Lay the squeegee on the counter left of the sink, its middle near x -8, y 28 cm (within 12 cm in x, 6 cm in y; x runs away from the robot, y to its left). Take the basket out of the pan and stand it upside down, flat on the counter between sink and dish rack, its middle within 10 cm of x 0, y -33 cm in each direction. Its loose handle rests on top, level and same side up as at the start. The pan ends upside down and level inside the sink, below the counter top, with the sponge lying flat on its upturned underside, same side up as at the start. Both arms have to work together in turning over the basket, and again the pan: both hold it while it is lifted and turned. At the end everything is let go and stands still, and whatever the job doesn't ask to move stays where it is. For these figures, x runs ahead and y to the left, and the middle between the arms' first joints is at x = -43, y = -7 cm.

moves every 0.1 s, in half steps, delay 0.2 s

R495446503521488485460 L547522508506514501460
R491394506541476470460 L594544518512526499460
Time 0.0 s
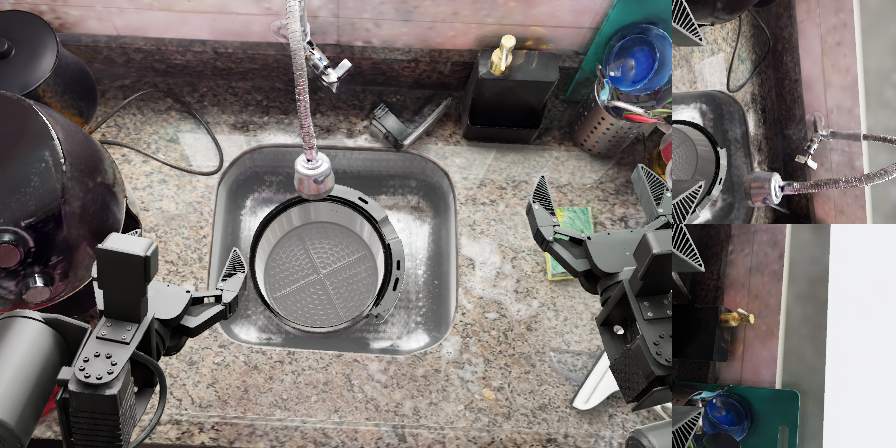C572 R569684329492524597600498508108e584715205 L455690308516559580598501480108e396695220

R479392499544470459460 L623560507510536498460e568562503
R472402494544470457461e610440459 L621560500508536500475e562550492
R451416480541466454476e597438468 L613562483505538503490
R437426473540464452486 L618562467500542502500
R419444461538462450495 L610556451501546504500e461474492
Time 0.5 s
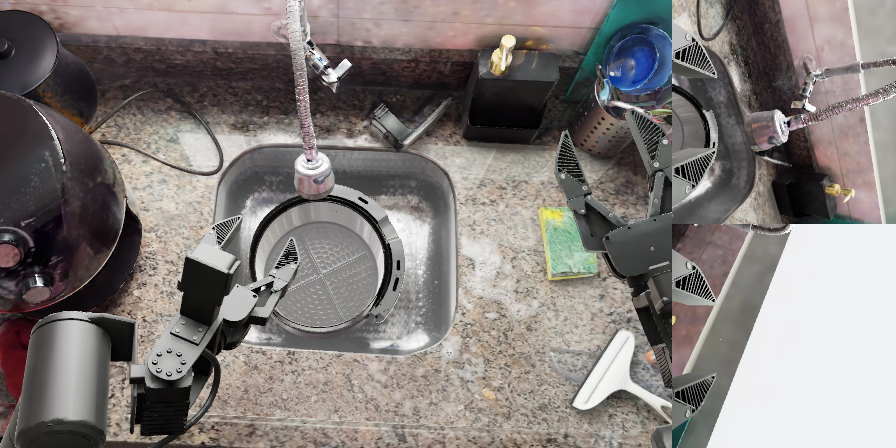C572 R563658328471492595590465524057e602706198 L478701311535551578590505457064e405704220

R411462452535462447500 L608554435501550504500e431450505
R405484443530462444500 L594558417502552508500
R404500439529462444500 L588554407504554507500
R409522432526462443500 L575552395508554506500
R414540429522464442500 L563556389510552508500
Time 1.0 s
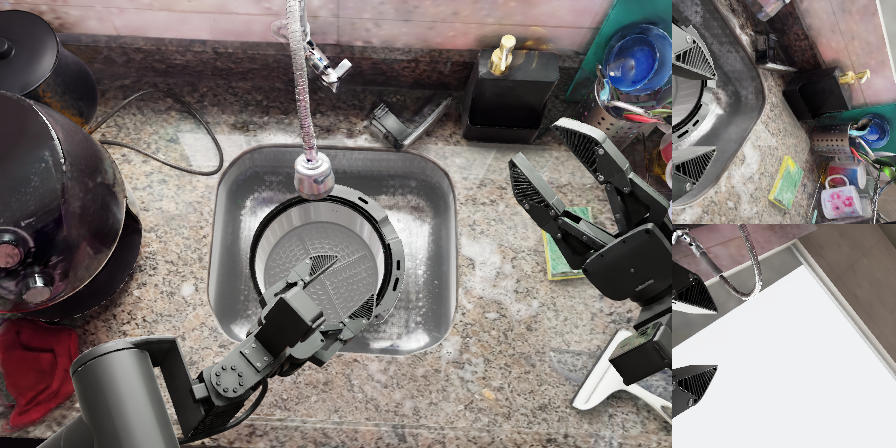C572 R540646315434486574552420531048e619692198 L504715298562551559564510424062e399699219

R426558424517466441500 L537538426505530505500
R433566423517466441500 L512516471498508502500
R451578421516468441500 Le494490510
R464588420511468440500 Le492488510
R481594422510470442500
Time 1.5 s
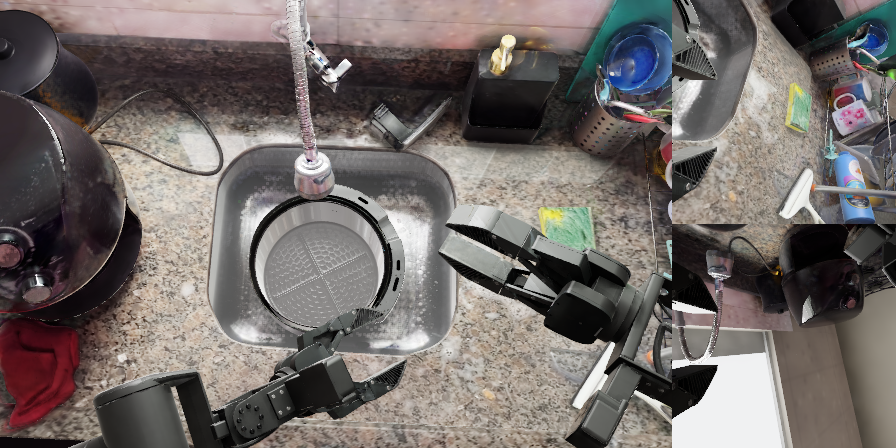C572 R519661294414519547489403520048e630675204 L515722281574551543541516410062e392690221

R493598424510470442500
R510600426506470443500
R525604427505470441500
R540602434506470443500
R549598436506470445500
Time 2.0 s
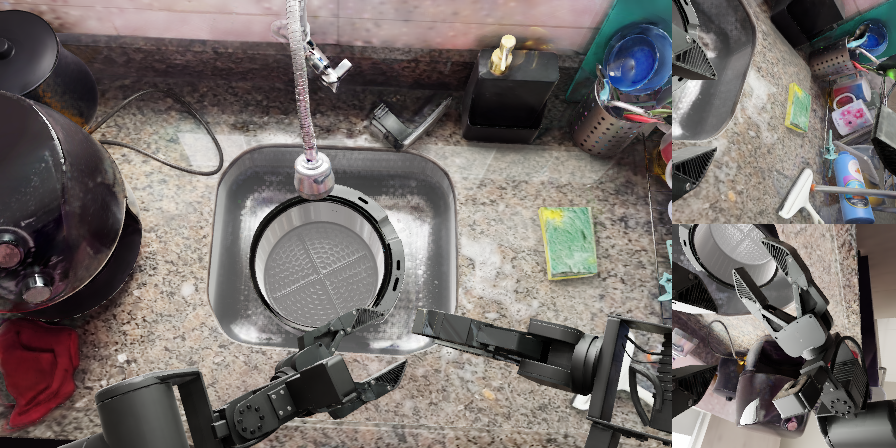C572 R519684277423556529443418506048e636659208 L514722281574551543541517410062e391689222

R563596445506468445500 Le493488506
R572592445504468446500e497392533 Le494488508
R586584454506468445500
R593578457507466447500
R603568467507466447500
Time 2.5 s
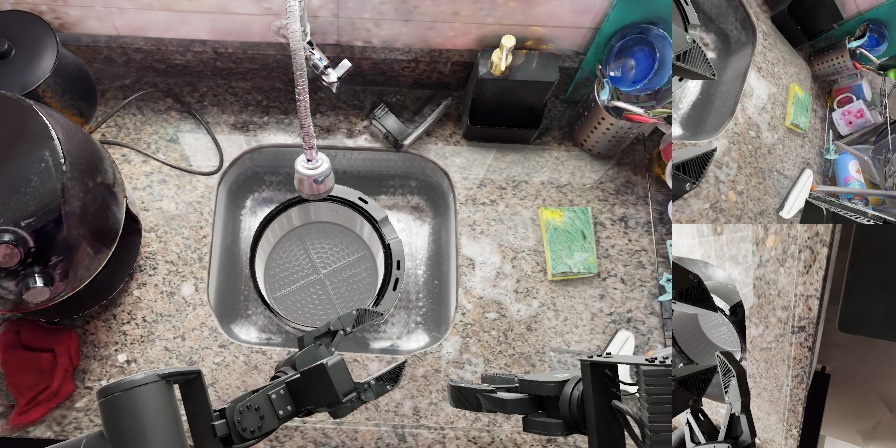C572 R534708262453587516412456481048e637637215 L514722281574551543541517410062e390688223

R608560472507464447500
R615546484511462448500
R618538488511462450500e489472515
R620524498514464452500
R622514503514464452500
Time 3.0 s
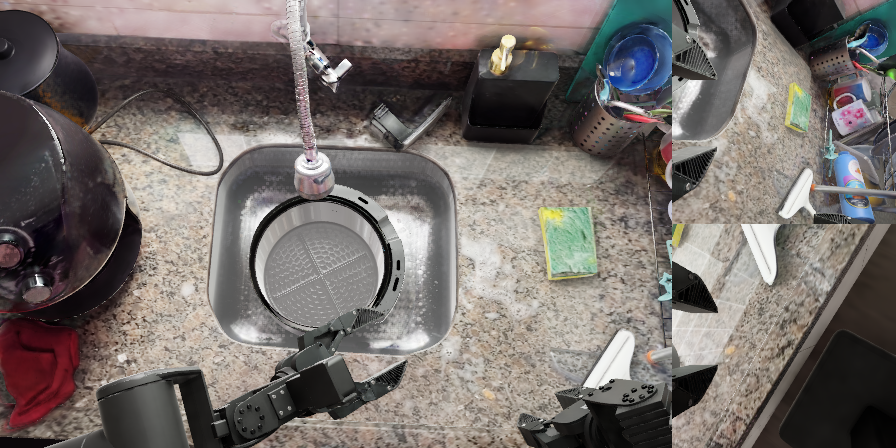C572 R562723257493598516414502450048e633622221 L514722281574551543541517410062e390688223

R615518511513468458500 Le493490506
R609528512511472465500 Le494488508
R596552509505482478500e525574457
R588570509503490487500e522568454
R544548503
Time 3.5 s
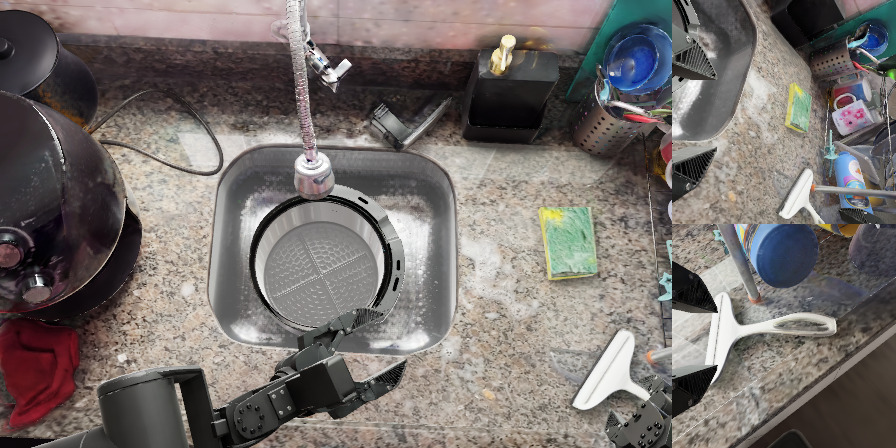C572 R593730260523592530440538430048e634622219 L514722281574551543541517410062e390687224

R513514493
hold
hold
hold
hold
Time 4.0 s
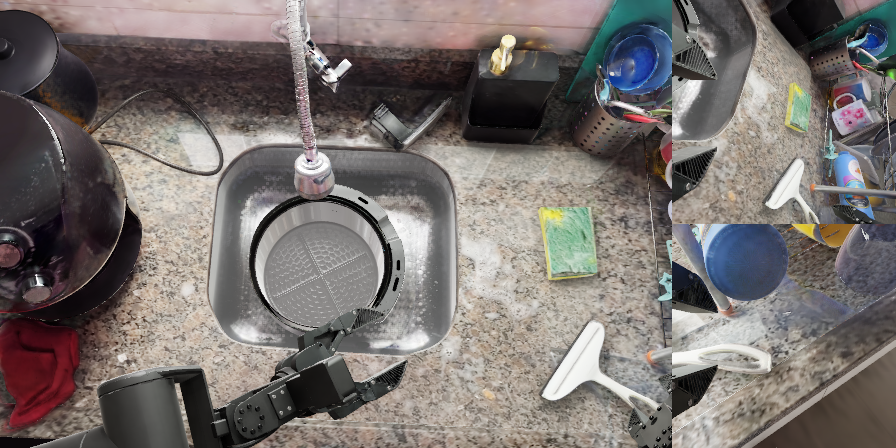C572 R601737261526591532443541429048e636630214 L514722281574551543541517410062e390687224

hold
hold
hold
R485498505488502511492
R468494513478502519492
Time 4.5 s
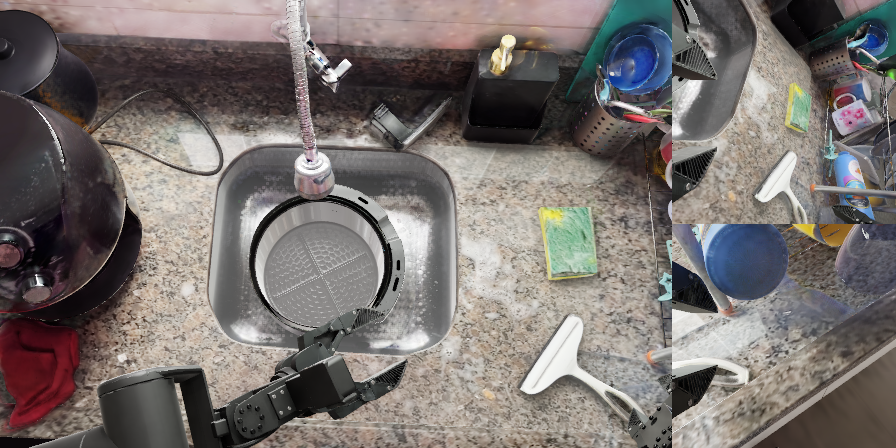C572 R601737261526591532443541429048e636630215 L514722281574551543541517410062e390687224

R464486533478504521494
R461490527476504522500e479434560
R470492523475500518500
R472496521475500518500
R478516521484500512500
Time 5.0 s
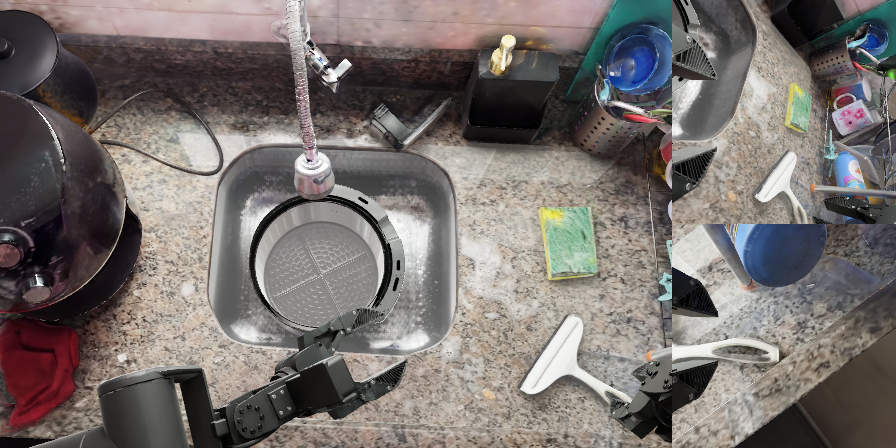C572 R592736263509599511436514424041e634627222 L514722281574551543541517410062e390687224

R482536520489500507500
R487552505493500504500
R495556505
R500550498
R502538500
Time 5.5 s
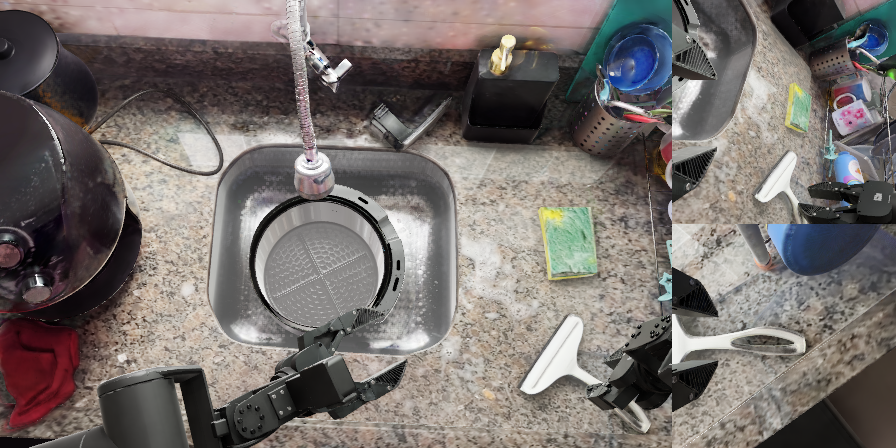C572 R586744267499600500435500424041e629623235 L514722281574551543541517410062e390687224

R500520500
R500508502
R501500504
R501500504
R499500504
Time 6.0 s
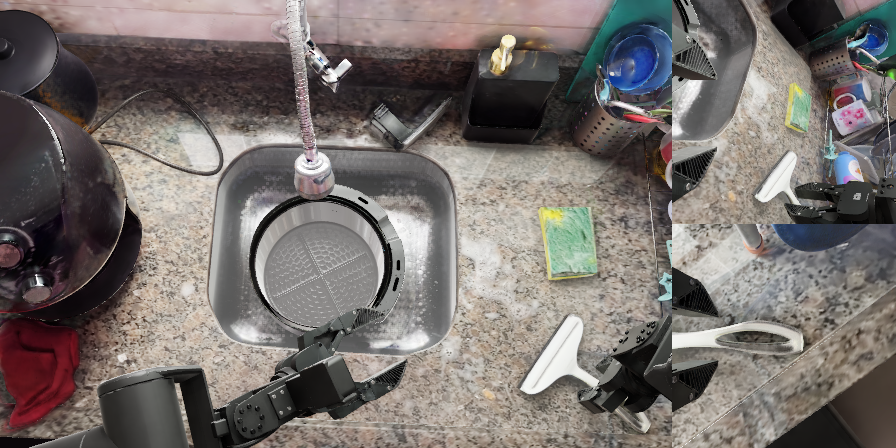C572 R586749266499600499435499424041e628625238 L514722281574551543541517410062e390687224

hold
hold
hold
R501498504500500500460
R501498504500498500460
R500498502500498500471
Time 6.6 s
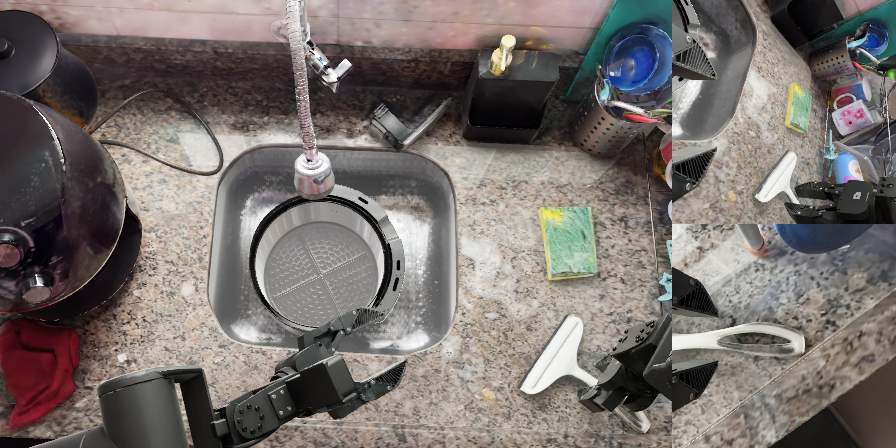C572 R587749267500600500435500424030e628624238 L514722281574551543541517410062e390687224

R500500500500500500485
R489476498500508500485
R478452495498516500485
R460444503498532500490
R448448504496546501490
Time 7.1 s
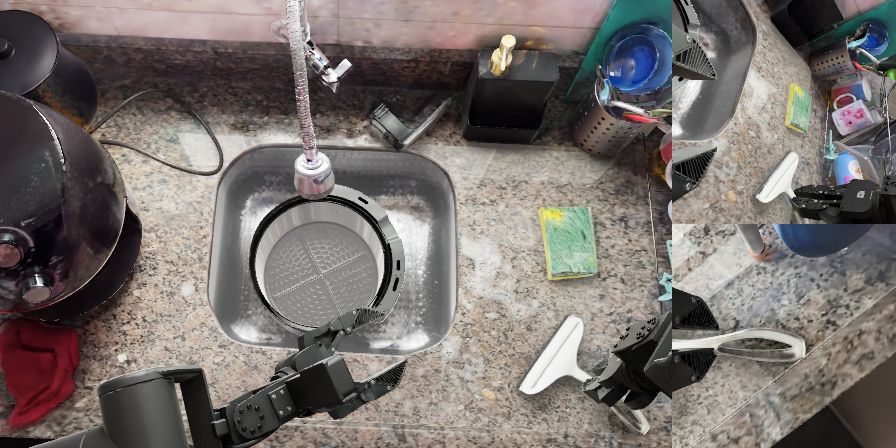C572 R586746268500600500432500426016e627623239 L514722281574551543541517410062e390687224

R444458525498558498490
R438466532498570498490 Le493490506
R439478538498576498490 Le493488506
R445488537496574499490
R448500542496574499490
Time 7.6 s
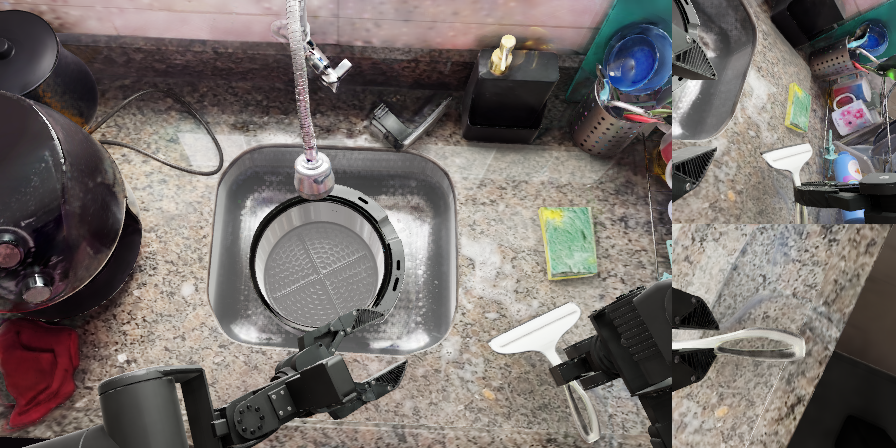C572 R570735271498600497405497470017e623617243 L514722281574551543541516410062e389686225

R447504549496576501490
R447508547496576501490
R446508545496574499490
R444508543494574499490
R443508546496574501490
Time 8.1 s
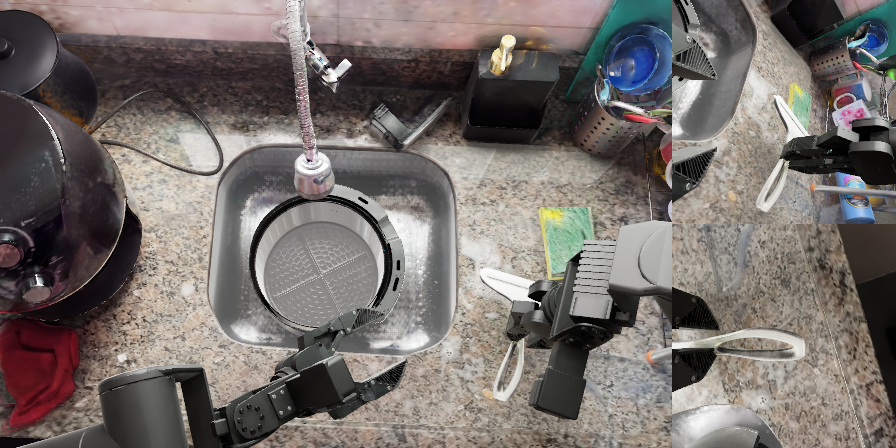C572 R557734284495600496409498541017e618617250 L514722281574551543541517410062e390687226

R441508548496574501490 L524522515492498494500
R441506546496574501490 L547544528483496489500
R462504531498542500490 L556550532481496490500
R481502508500506502490 L554544531484498493500e556550529
L551538526488498494500
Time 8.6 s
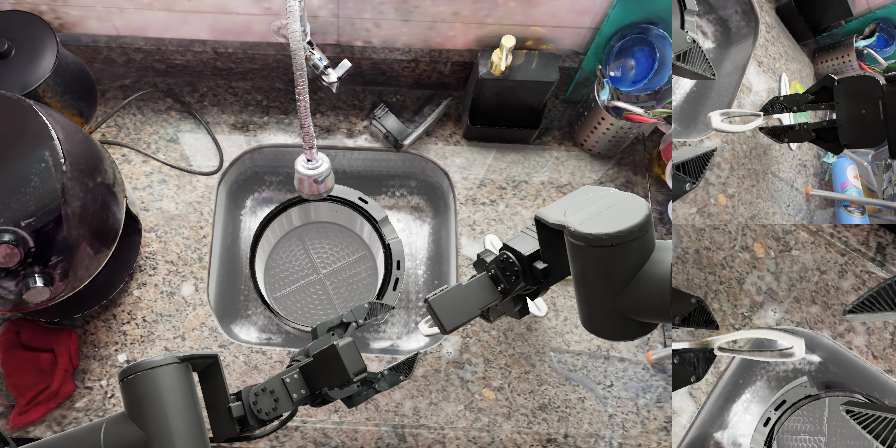C572 R543736297492600496455500589017e609621261 L522729286576551541544506410062e396694228

L546534524493498497500
L529520512
L511506504
hold
hold
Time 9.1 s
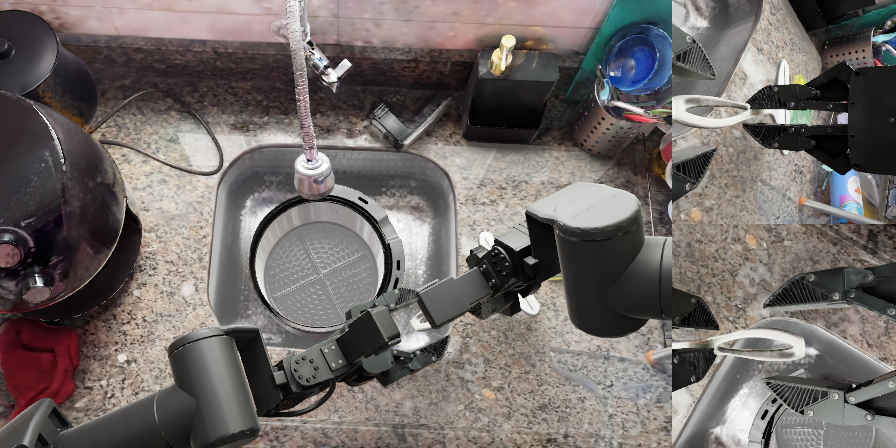C572 R542736297492600496455500589017e608622263 L530735290577551539545500411062e406701232

L500500500500502500460
L500500500500502500460
L500500500500500500461
L500500500500500500479
L500500500500500500485
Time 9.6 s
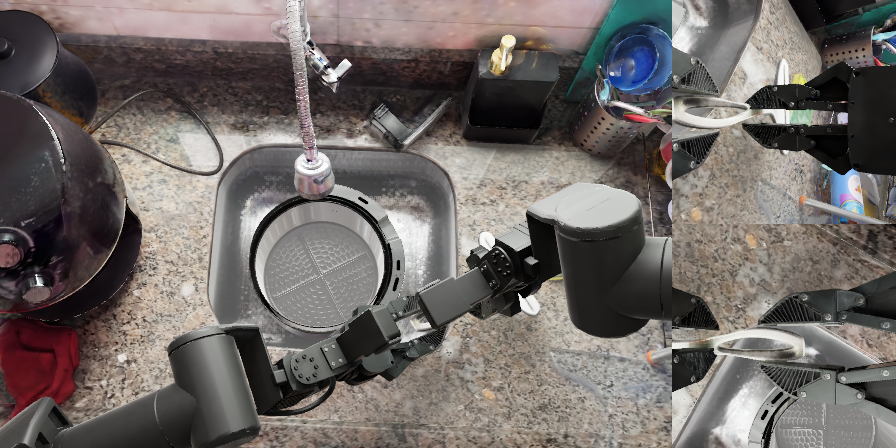C572 R542736297492600496455500589017e608622263 L530735290577551538544500410030e406701232

L500500500500500500485
L500500500500500500485
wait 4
R500500500500500500533
R500500500500500500533
R500500500500500500528
R500500500500500500512
hold
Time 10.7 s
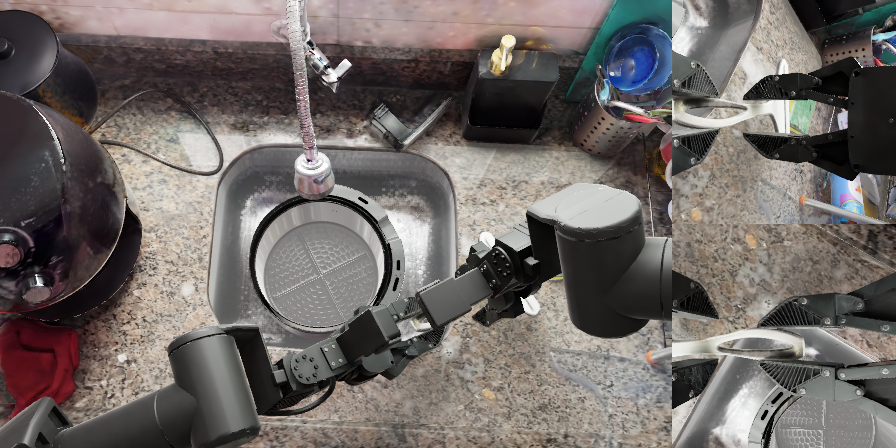C572 R542736297492600496455500589041e608622262 L530735290577551538544500410030e406701232

hold
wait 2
R500466502500498498500
R499432506
R488430519505492497500
R481446523507488494500
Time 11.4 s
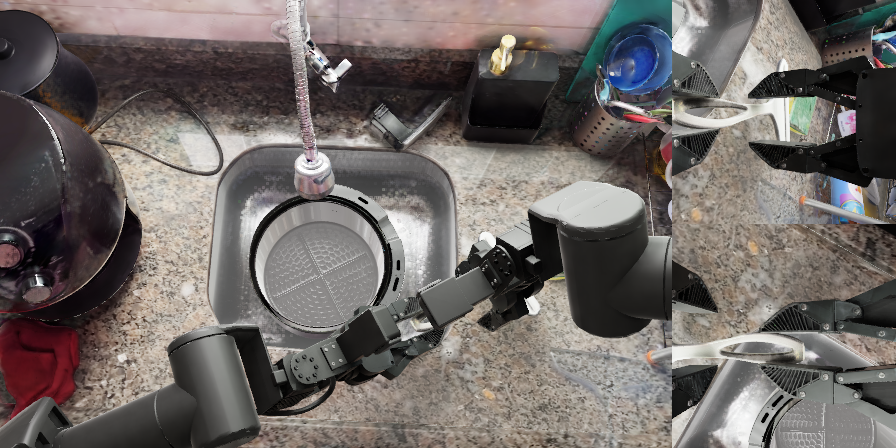C572 R543730296493600495454502589048e607620262 L530735290577551538544500410030e405701231

R472470523508482492500 L467494489
R467482528508478490500 L434488480
R464490524508478488500 L411488479500498500490
R463490527508478490500 L407490480
R463492525508478490500 L396498484502496498490
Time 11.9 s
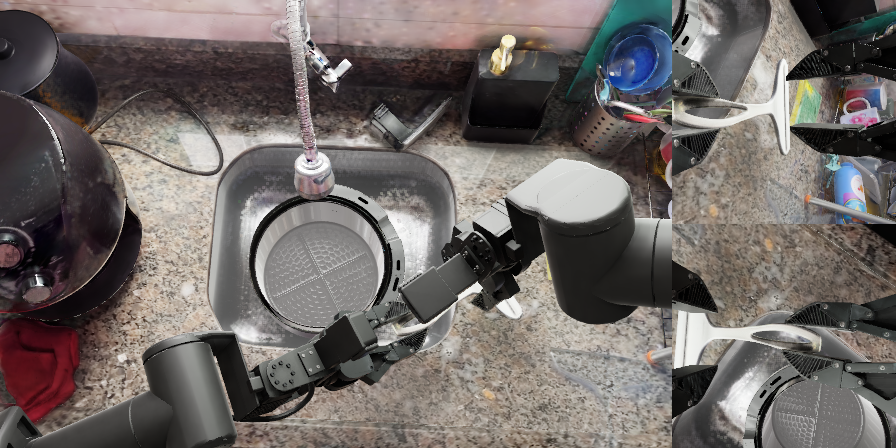C572 R537723301499600500443500582048e601614263 L522734288577551539545500411030e397694228

R465492528508480490500 L389502488
R477496515505488493500 L382512487500494500490
R491498506 L377512493500492500490
L377516491498494500490
L375516491498494500490
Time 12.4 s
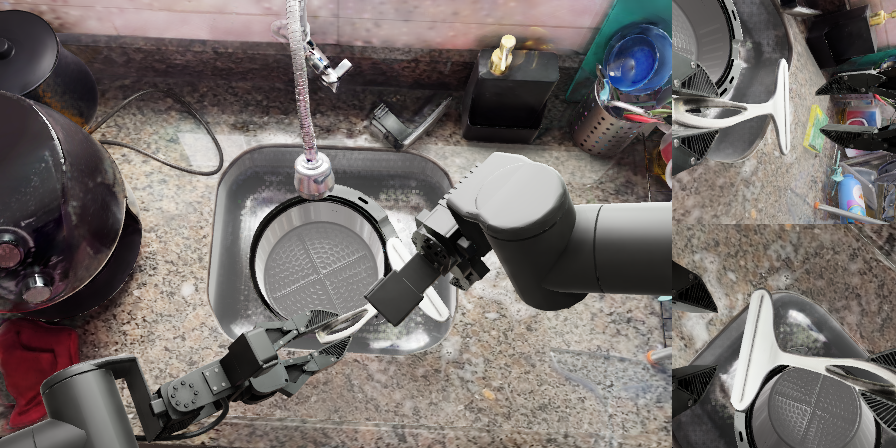C572 R530722306506600506431500572048e591611268 L495732286577547543549501413030e379666220

L377518489498494500490
L376518487498494500490
L377516489500494500490
L375514491500494500490
L377514491500494500490
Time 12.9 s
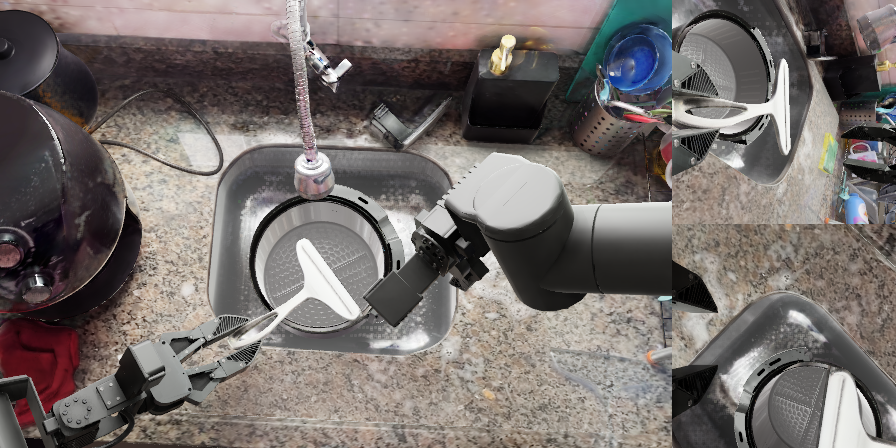C572 R530722306506600506431500572048e591611268 L465734285575545548554500416030e376640224

L375514493500492500490
L377518493500494500490
L381522492500496500490
L394532493
L408540492498496500490
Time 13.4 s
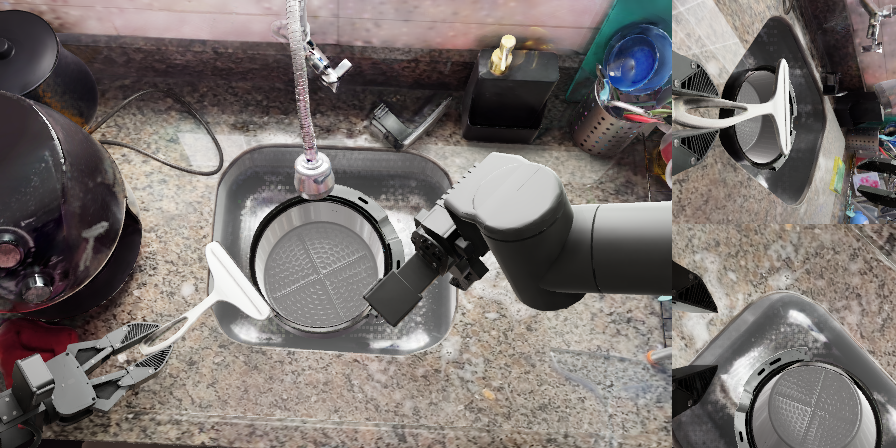C572 R530722306506600506431500572048e591611268 L434736284574543552558500418030e376637224

L433544494
L452546496
L477526499
L491504504
L499496504
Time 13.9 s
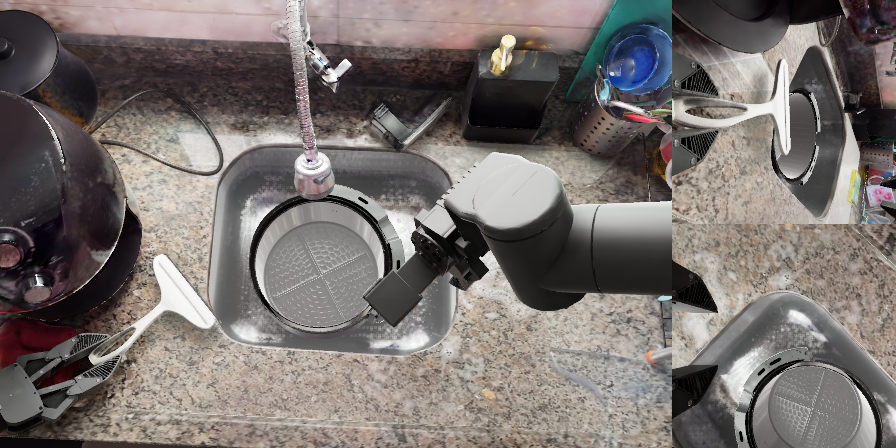C572 R530722306506600506431500572048e591611268 L416746282572544553559499420030e375648219

L500496502
L500496502
hold
hold
hold
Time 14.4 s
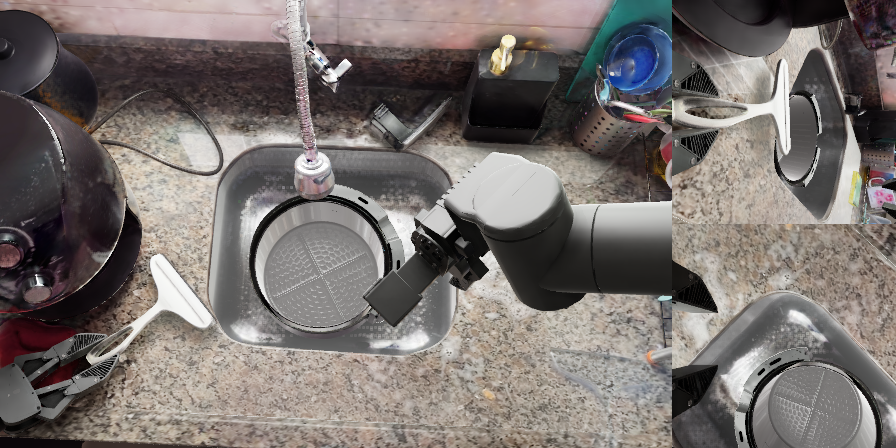C572 R530722306506600506431500572048e591611268 L415746282572544553560499420030e375649219

hold
hold
hold
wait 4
R493508497498502500486 L500500500500500500519
R486516493498502500486 L500500500500500500519
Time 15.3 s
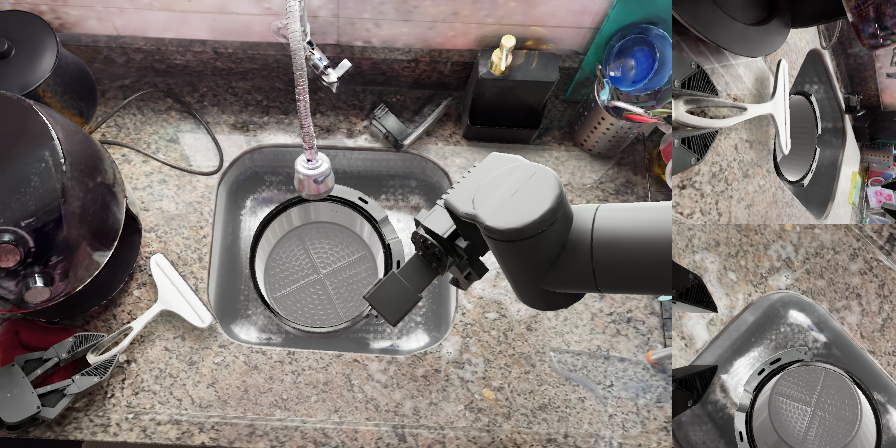C572 R530722306506600506431500572048e591611268 L415746283572544553559500420030e375648219

R481520490496502501489 L507466496500498502516
R479520490 L512432491500496502507
R480520492498504500500 L536434486501496512500
R479520490 L558452483500494520500
R479520490498502500500 L575468496507504533500
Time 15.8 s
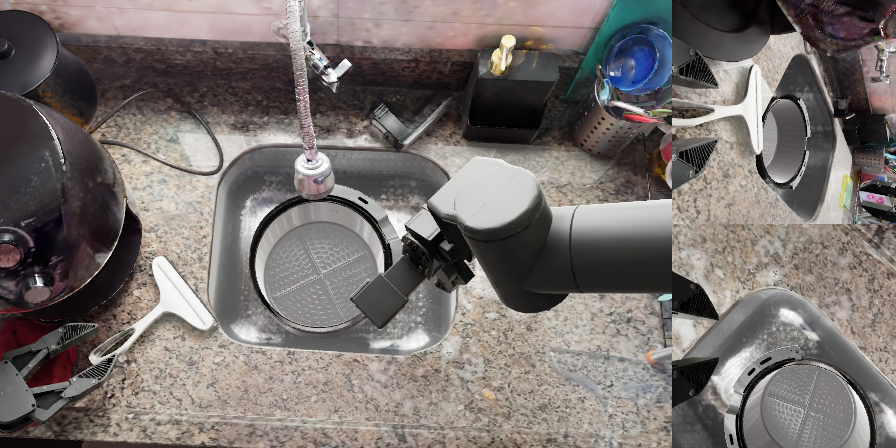C572 R527725305507600504433502574035e588613271 L417737283570544556562503421047e376638223

R481522490496504501500 L582482510515512548500
R482522492 L574488530521526559500
R480520492498502502500 L564494539522538563500
R479520490496502501500 L550498548525546564500
R481520490496504501500 L545500547524552562500e542454552
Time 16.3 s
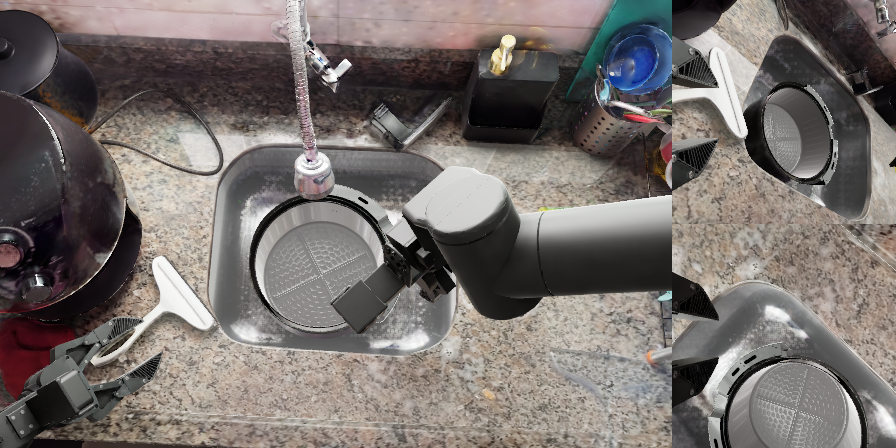C572 R522730303506600502435503576035e583617274 L433733285553564556545535418048e383615231

R481520490 L540502550522556561500e547462563
R481520490498502500500 L539506547517558560500
R479520490496504501500e492532512 L538504549517562558500
R480522492e494536512 L538504549514564554500
R479522488497502503500 L536504551512564553500
